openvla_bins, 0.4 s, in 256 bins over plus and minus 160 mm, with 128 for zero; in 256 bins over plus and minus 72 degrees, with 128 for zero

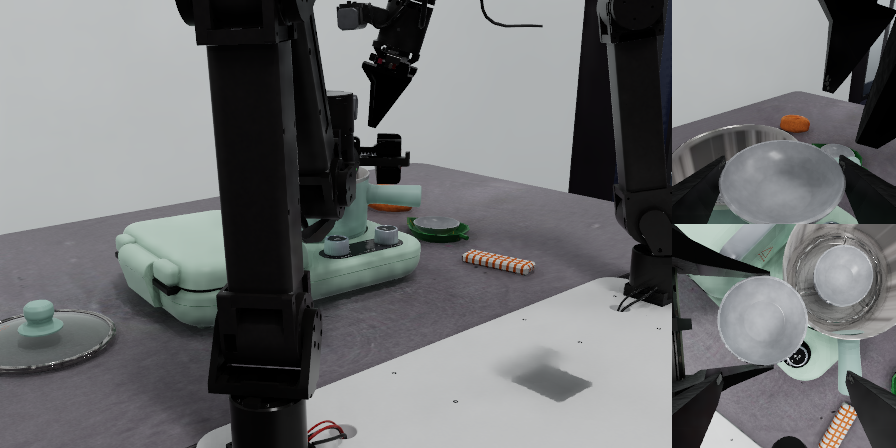R 56 -143 954, -27 91 31, 15 -27 95, 87. L 10 -94 952, 12 -26 96, 99 3 -12, 78. Camera 361, 0 -96 -27

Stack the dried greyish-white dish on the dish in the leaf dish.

112 131 125 128 127 125 255 128 128 128 128 128 128 190
